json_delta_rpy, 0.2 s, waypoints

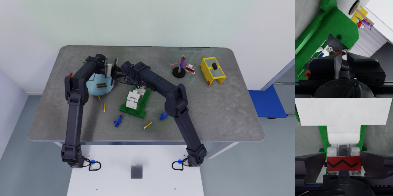R 431 -17 102, 39 -13 -91, 34 94 2, 65. L 492 70 126, -8 -97 -22, 60 -23 76, 7. Camera -166 -34 928, 52 -2 -85, -1 -100 2

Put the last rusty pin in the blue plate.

{"right": {"rotation": {"roll": -0.1, "pitch": -0.1, "yaw": 0.0}, "grip": 0.61}, "left": {"position": {"x": 0.0, "y": 0.6, "z": 1.9}, "rotation": {"roll": -0.9, "pitch": 0.1, "yaw": 0.0}, "grip": 0.00}}
